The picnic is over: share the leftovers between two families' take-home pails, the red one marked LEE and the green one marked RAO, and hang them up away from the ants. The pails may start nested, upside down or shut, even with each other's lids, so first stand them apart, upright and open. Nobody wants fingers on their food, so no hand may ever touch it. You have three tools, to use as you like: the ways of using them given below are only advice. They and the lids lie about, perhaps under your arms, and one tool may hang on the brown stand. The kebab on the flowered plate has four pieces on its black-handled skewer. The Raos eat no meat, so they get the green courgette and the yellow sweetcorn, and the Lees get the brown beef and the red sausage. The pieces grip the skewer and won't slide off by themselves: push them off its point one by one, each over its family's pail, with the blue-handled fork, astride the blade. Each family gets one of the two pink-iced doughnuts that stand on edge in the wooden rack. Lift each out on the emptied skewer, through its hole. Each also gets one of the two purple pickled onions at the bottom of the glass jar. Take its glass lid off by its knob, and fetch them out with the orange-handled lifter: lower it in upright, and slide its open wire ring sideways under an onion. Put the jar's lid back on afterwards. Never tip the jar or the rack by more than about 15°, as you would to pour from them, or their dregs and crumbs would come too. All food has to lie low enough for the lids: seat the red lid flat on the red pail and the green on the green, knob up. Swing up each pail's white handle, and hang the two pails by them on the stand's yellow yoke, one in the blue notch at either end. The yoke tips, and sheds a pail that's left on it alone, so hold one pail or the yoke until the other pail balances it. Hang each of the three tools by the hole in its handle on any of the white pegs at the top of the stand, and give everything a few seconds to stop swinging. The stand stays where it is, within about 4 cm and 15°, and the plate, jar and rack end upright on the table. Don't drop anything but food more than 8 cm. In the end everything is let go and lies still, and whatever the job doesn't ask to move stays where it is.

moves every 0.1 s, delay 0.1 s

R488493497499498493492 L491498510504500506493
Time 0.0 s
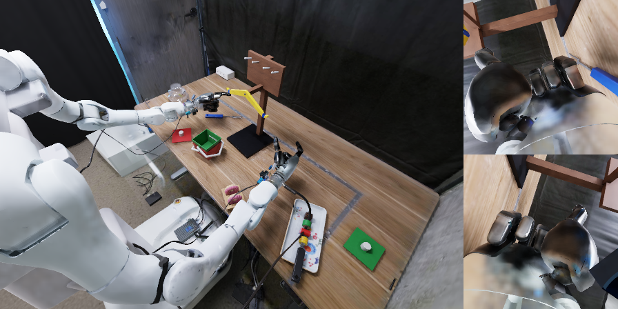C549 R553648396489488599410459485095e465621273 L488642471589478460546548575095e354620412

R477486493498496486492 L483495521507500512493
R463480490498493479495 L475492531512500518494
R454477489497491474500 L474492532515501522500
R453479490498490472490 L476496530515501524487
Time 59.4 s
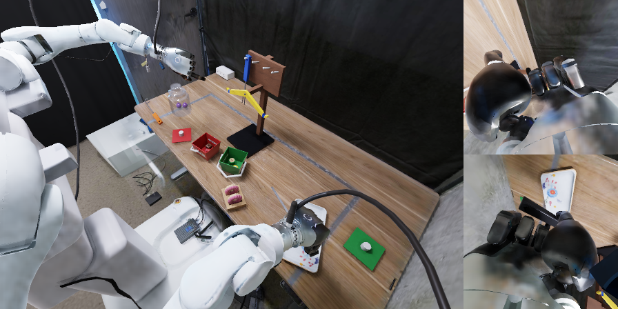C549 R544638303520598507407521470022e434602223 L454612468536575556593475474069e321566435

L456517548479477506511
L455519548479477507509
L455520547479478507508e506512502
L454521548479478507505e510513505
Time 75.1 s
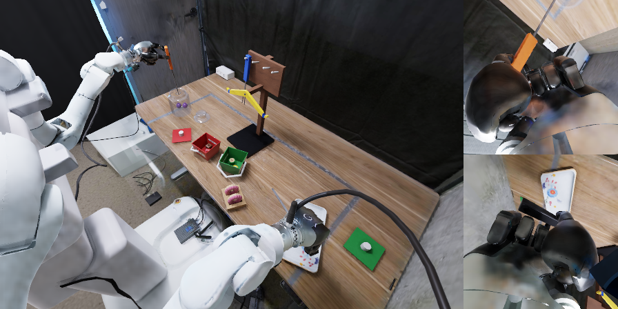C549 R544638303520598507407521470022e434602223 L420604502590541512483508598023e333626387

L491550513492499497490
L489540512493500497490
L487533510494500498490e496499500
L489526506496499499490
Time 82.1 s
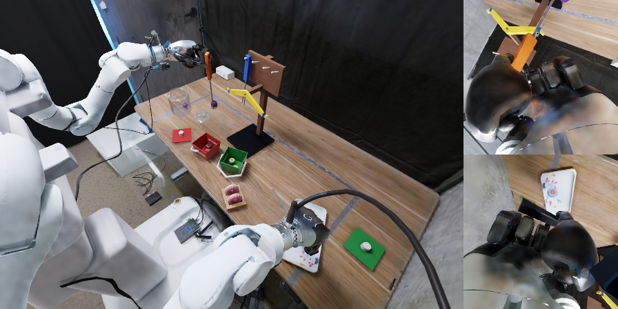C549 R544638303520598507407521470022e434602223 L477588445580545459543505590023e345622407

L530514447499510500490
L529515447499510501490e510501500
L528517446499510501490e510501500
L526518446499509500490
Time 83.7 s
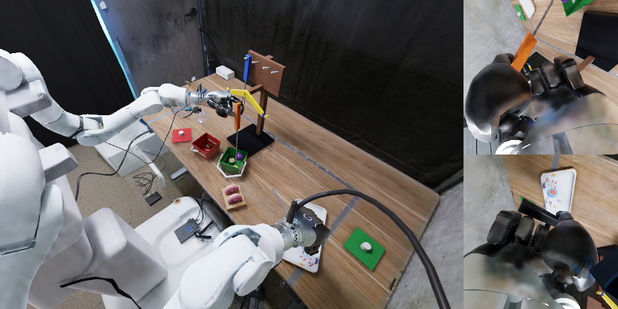C549 R544638303520598507407521470022e434602223 L504618409561519423569534563023e358627397

L502527531483499501490e508498505
L502528531482500502490e510497508
L502529530483500502490
L502528530483499502490
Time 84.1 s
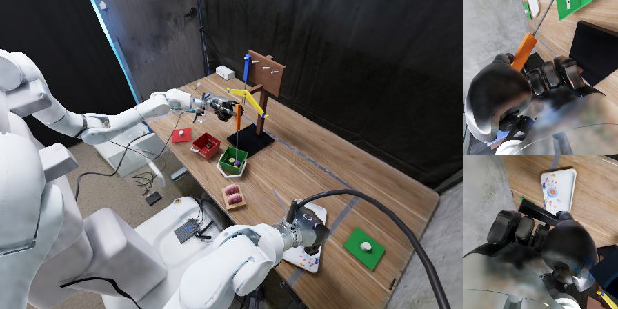C549 R544638303520598507407521470022e434602223 L505628420561500421569550553023e362627399

L502528529482499502490
L502528529482499502490
L502526526484499502490
L501523522486500502490
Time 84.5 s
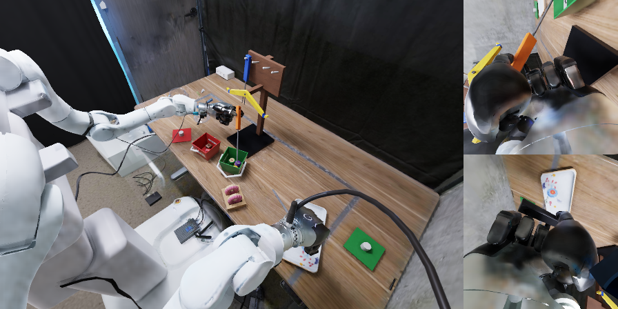C549 R544638303520598507407521470022e434602223 L505637431561482423568563539023e369625402

L501516516490500501490
L501512512493499501490
L501506505497500500490
L501503500
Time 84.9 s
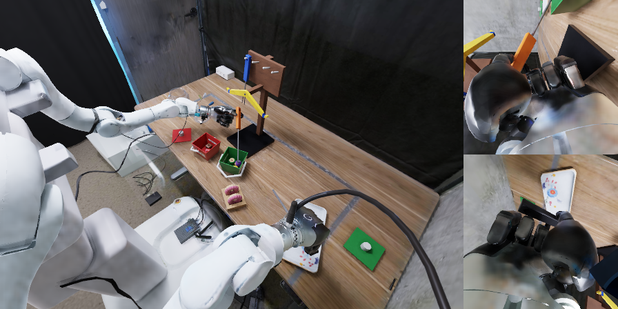C549 R544638303520598507407521470022e434602223 L506643437562473426567568531023e374623404

hold
L501501498
L500501499
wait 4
L499491490507500500490
L497481481514500500490
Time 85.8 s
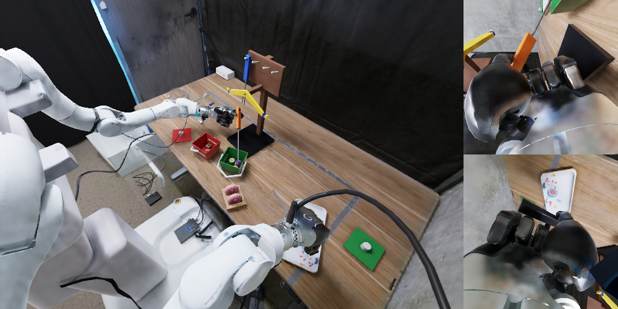C549 R544638303520598507407521470022e434602223 L506643437562474426567567532023e373623404

L494471471520500499490
L493466466523500498490
L493462462525501498490
L492460461525501498490
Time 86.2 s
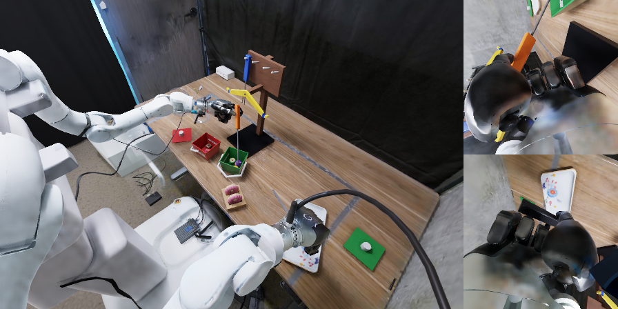C549 R544638303520598507407521470022e434602223 L504632427562496422567555550023e364626400

L492457458525501497490
L492457455525502497490
L488455456525502497490
L485452460524501497490
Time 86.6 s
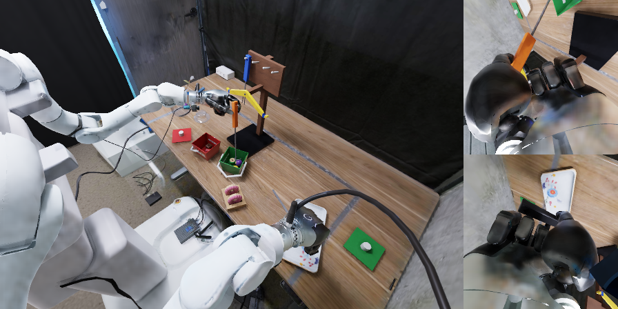C549 R544638303520598507407521470022e434602223 L501617412562523425568531566023e355626400

L473457493516499499490
L462463523509497499490e471487519
L458472549506494500490e467486517
L459476554504494500490
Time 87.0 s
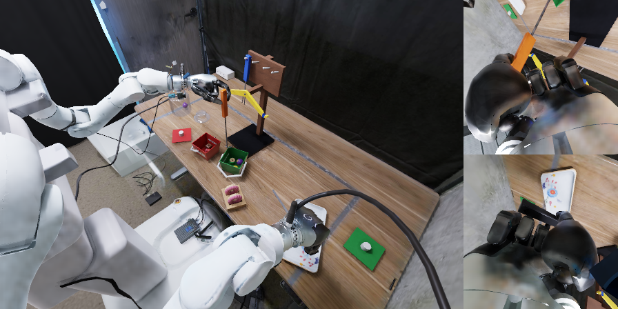C549 R544638303520598507407521470022e434602223 L489602412564537432567517572023e346623405

L458480555503494500490
L457482556504494500490
L457484556504494501490
L457486558503493501490
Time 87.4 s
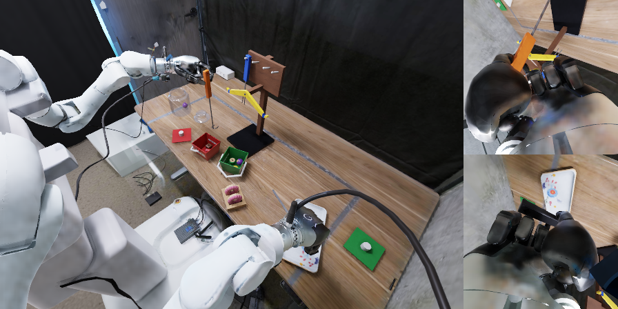C549 R544638303520598507407521470022e434602223 L473594432568540438562514577023e335619408

L457489558503493501490
L456490558503493501490
L456492558503494500490
L456493557503494500490e482487505
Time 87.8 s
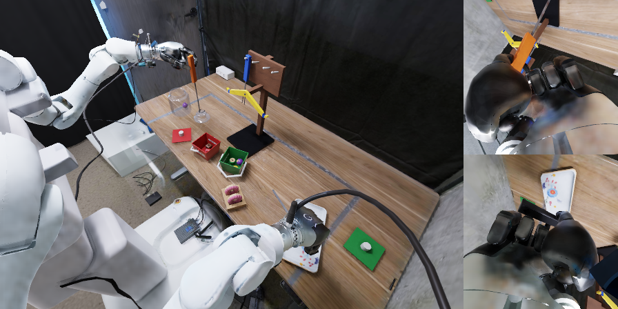C549 R544638303520598507407521470022e434602223 L454590457572543446555511583023e327614409

L456496557503493501490e483486507
L455498557503494502490
L456500556503494501490
L456501557503494500490
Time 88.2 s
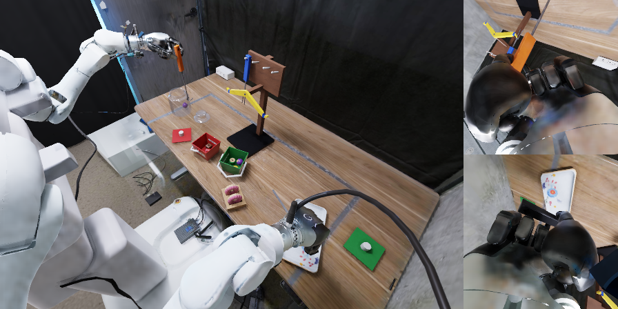C549 R544638303520598507407521470022e434602223 L437589479575547453548509587023e322610412

L460503552502494500490
L463504548502495501490
L474503533502497501490
L482501524501497500490
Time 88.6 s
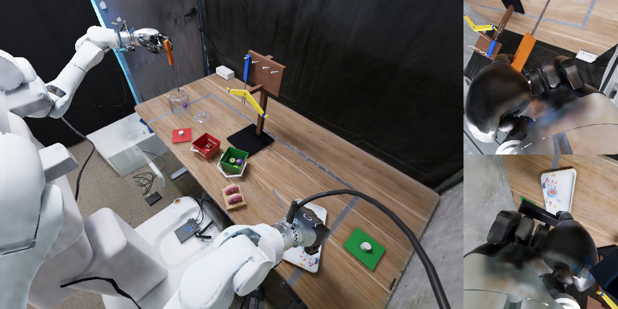C549 R544638303520598507407521470022e434602223 L424591495577548459544507590023e322607415

L490501513
L493500509
L496499505
L498498502
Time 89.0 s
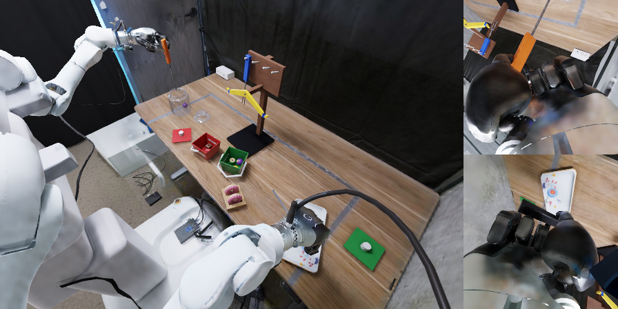C549 R544638303520598507407521470022e434602223 L420592501578548460542507591023e322606416

L500497500
L500497500
L500498500
L500498500
L500498500
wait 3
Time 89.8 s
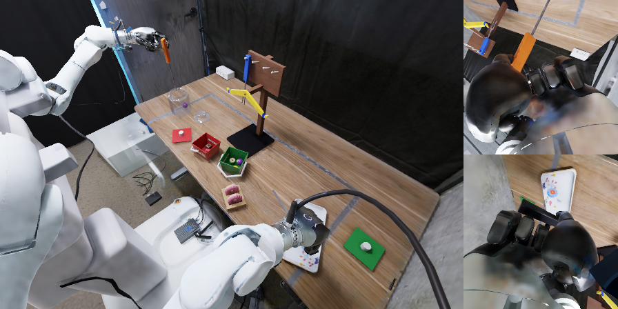C549 R544638303520598507407521470022e434602223 L419592501578549461542507591023e322606416

hold
L500515500501499500490
L500531500501498500490
L501549504497498501490
L503557507494498502490
L505552512493499503490
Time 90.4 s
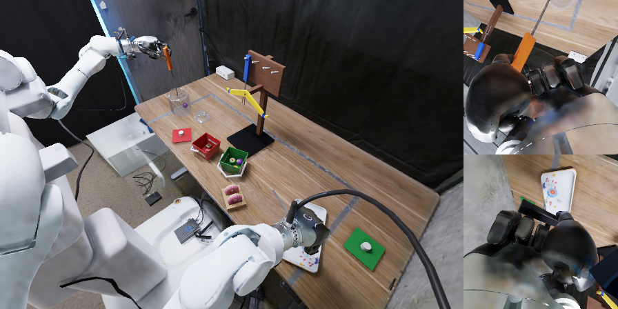C549 R544638303520598507407521470022e434602223 L420604502578549462540507591023e323608414

L507546514492500503490
L509537513493500503490
L510533509494499502490
L509525505496500502490
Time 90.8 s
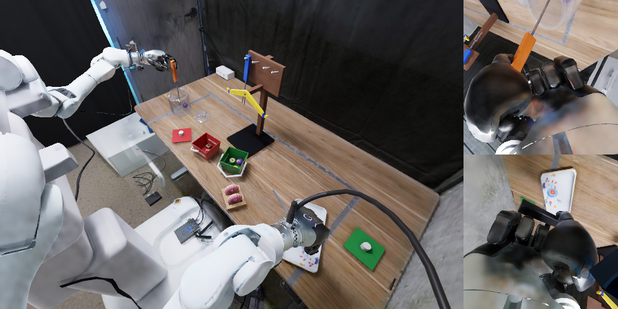C549 R544638303520598507407521470022e434602223 L422621507577548458539517591023e328609417

L506520504497500501490
L503515503
L501512502
L501507501
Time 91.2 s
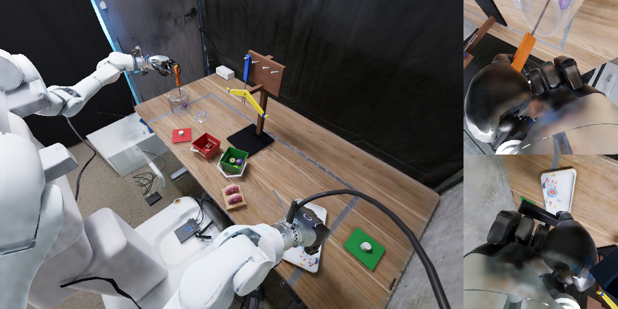C549 R544638303520598507407521470022e434602223 L424628509576548457539520590023e332609419

L501504500
L501502499
L500503499
L500502500
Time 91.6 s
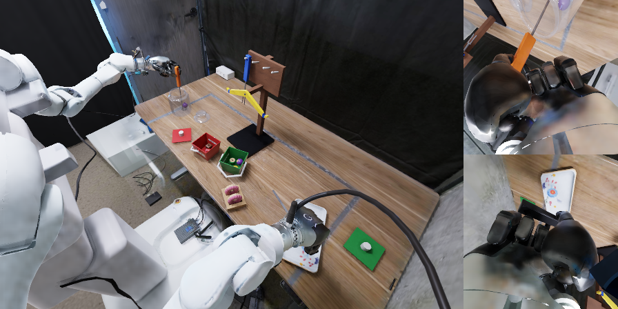C549 R544638303520598507407521470022e434602223 L425629509576548457538520590023e332609419

L500502500
L500502500
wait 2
L501501503
L501500506
L502500509
L502501510
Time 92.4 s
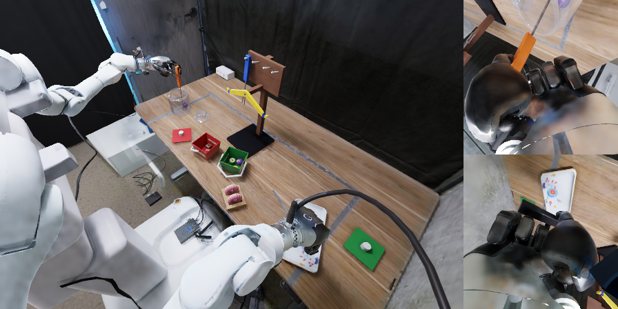C549 R544638303520598507407521470022e434602223 L425629510577548457538520590023e333609420

L501500507502500500490
L499500504504500499490
L497498499505500498490
L496495495506500497490
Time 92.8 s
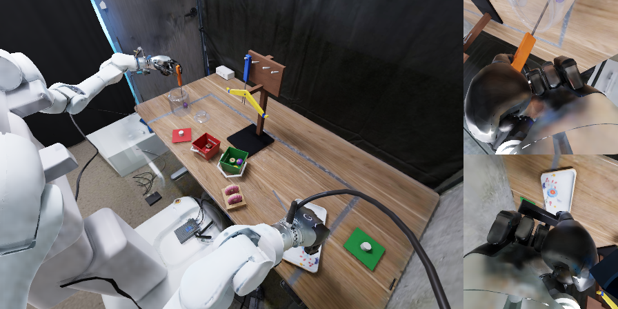C549 R544638303520598507407521470022e434602223 L425629513577549458539517591023e335608422

L496493492506500498490
L496491493505500498490
L495486489505500498490
L494484486505500498490
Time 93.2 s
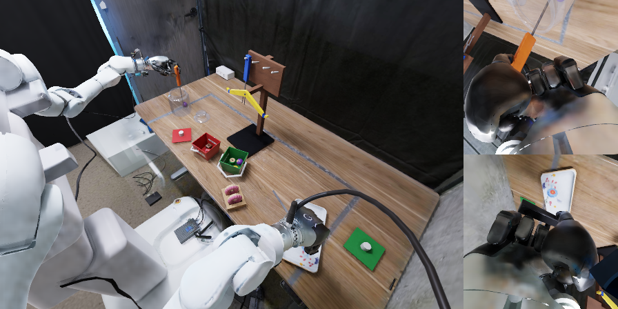C549 R544638303520598507407521470022e434602223 L424628509578550462539510592023e332610418

L493482484505500498490
L492481484505500498490
L492474485505500498490
L493469487504500498490
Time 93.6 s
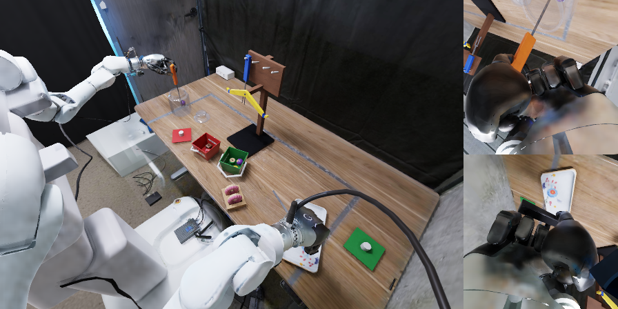C549 R544638303520598507407521470022e434602223 L421622503579550464539504592023e326612412

L495463489
L495460490
L497457493
L498455497
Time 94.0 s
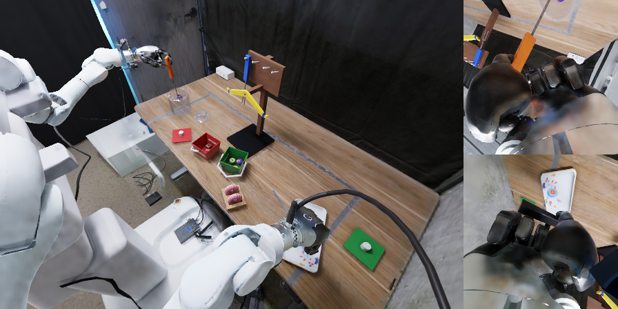C549 R544638303520598507407521470022e434602223 L419609499580550466539502592023e321611409

L499454499e490486509
L500455499e491485511
L500473499
L500489498
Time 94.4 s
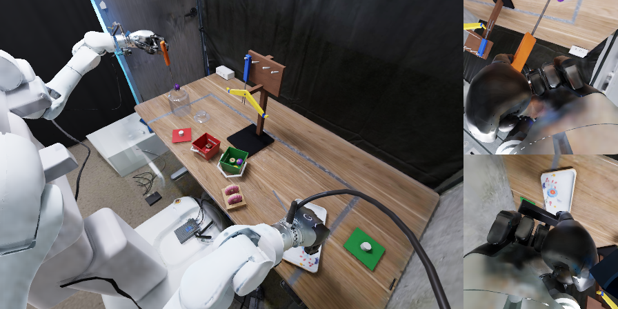C549 R544638303520598507407521470022e434602223 L419593499580550466539501592023e318606412

L500497499
L501497499
L500497499
L500497499
L500498499
hold
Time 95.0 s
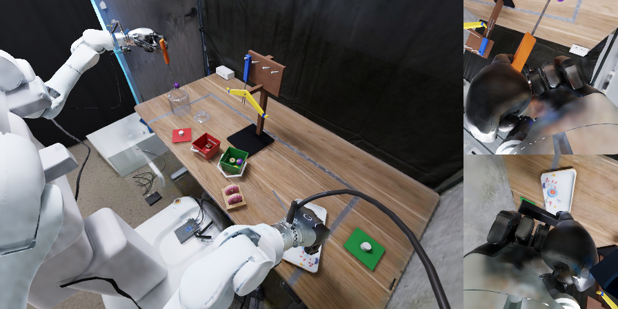C549 R544638303520598507407521470022e434601223 L419592498580550466539500592023e318606412

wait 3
R490510497500498503490 L506496487500503500490
R480520493500497505490 L512493475499505501490
R469532487500496508490 L518492462499508501490
R464538485500495509490 L522493454500510500490
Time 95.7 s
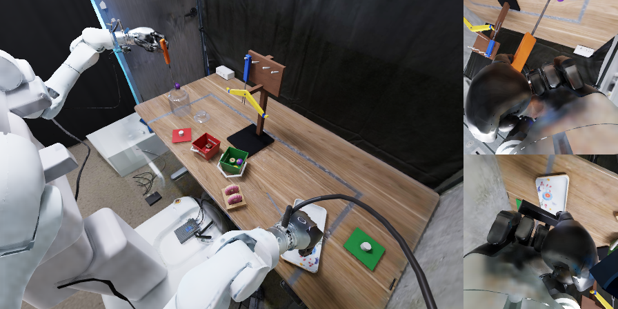C549 R539643302516598509408518466022e431600222 L422590491578550462544501590023e317606412

R462539484500495510490 L523496451500510500490
R462538484501496510490 L523500451499510501490
R474533493500498506490 L522502453499510501490
R484530502499499503490 L521503455499509501490
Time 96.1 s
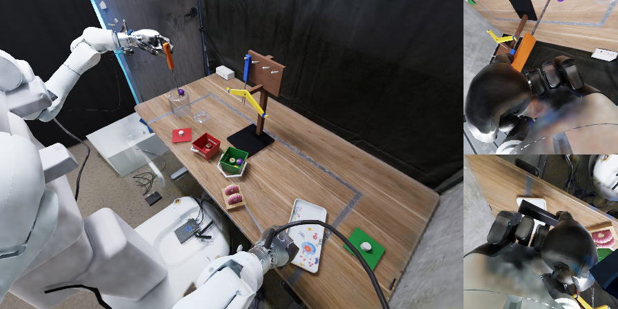C549 R524659296502600510408506460022e422597219 L432587470570550450557501582023e316607409

R489525511 L520506456499509501490
R491524512 L521507456499509500490
R495514507 L523510452499510500490
R497506503 L525512448498511500490
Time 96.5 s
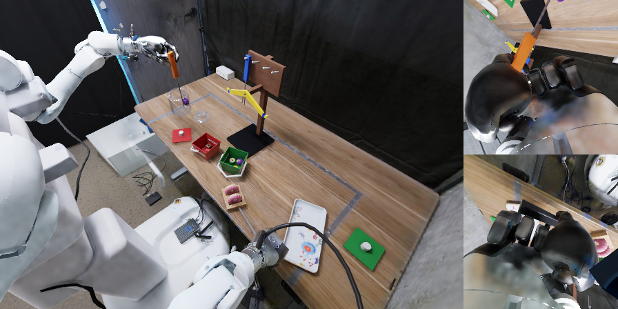C549 R521667300501600509409505459022e421598220 L439589455564550442566503575023e316608408

L526515446498511500490
L526517445499511501490e502501501
L525520445499512501490e503501502
L524523446499512501490
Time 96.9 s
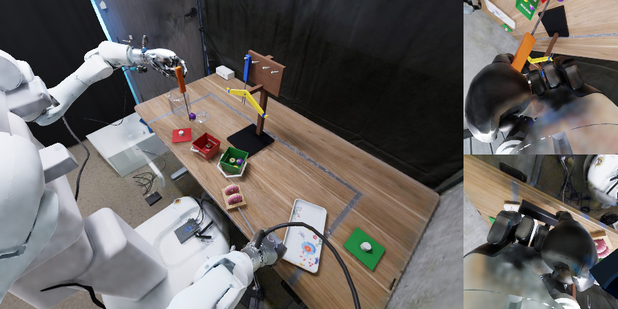C549 R520668301501600510409505459022e421599220 L450596430552550431578504562023e318610408

L526527457497510502490
L527528466495508504490
L526526490492504508490
L525524508490502511490
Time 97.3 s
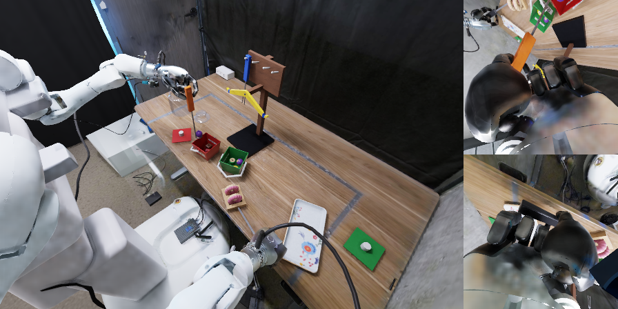C549 R520668300501600510409505459022e421599220 L459605418542548423584511553023e323611411

L525521519490500512490
L524521520489500512490
L524521520489500512490
L524522520490500512490
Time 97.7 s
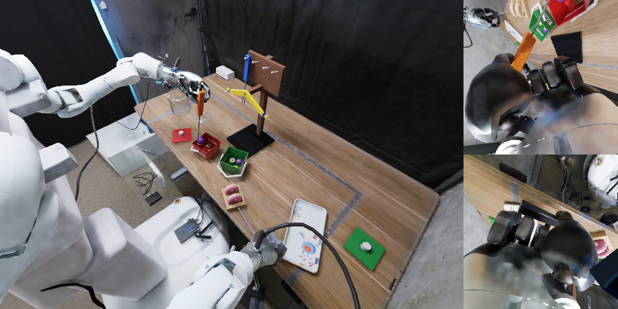C549 R520668300501600510409505459022e421599220 L468614424534542416581533549023e335610420

L523522519489500512490
L522523518489500512490
L522524518489500512490
L522524518489500512490
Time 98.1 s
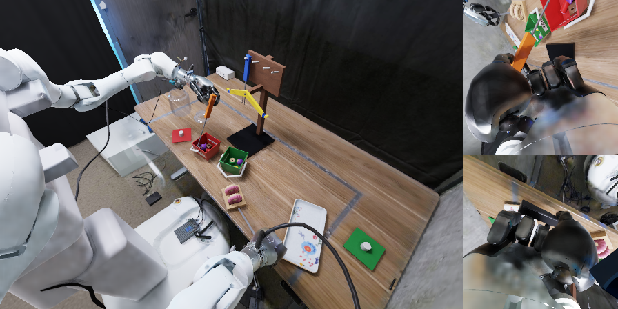C549 R520668300501600510409505459022e421599220 L477623432527535410573553542023e349607427

L522525519489499513490
L522525519489499513490
L519522516490500511490
L517519514491500510490
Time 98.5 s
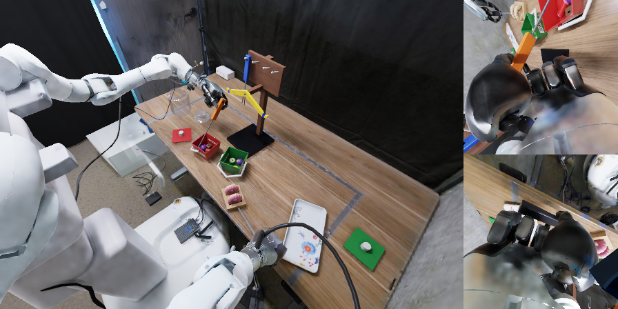C549 R520668300501600510409505459022e421599220 L485632439522525406563571533023e365603432

L512515510494500508490e527483509
L508510507496500505490e518485508
L503507504499500503490
L501505502
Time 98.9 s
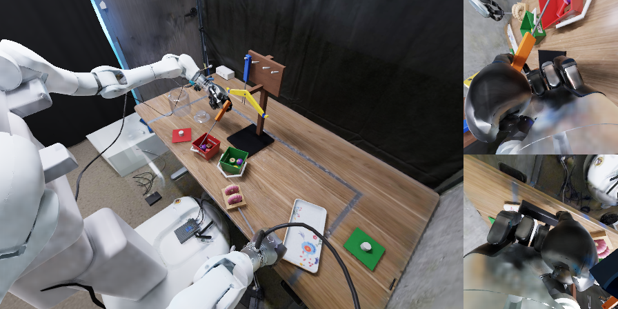C549 R520668300501600510409505459022e421599220 L489637442520519404556578527023e376598435

L501502499
hold
hold
hold
hold
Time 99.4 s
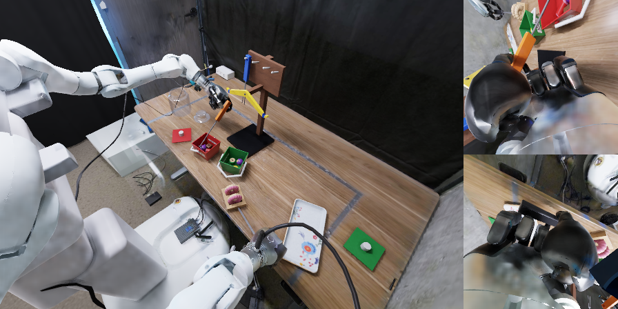C549 R520668300501600510409505459022e420599220 L490637443520519404556579527023e376598435

hold
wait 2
R494498494505505503490 L491487494505499495490
R487497488509509505490 L483474488510499489490
R484501490509510505490 L478467482512501486490
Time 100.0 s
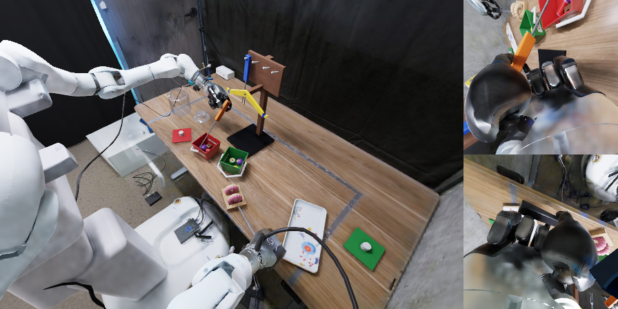C549 R519667300499599515407504464022e418599221 L488634441522522405559575531023e371599434

R483503497508509505490 L479465479512501486490
R489502501505504503490 L475463476513501485490
R495501501 L471461473515501483490
L468460470516501482490
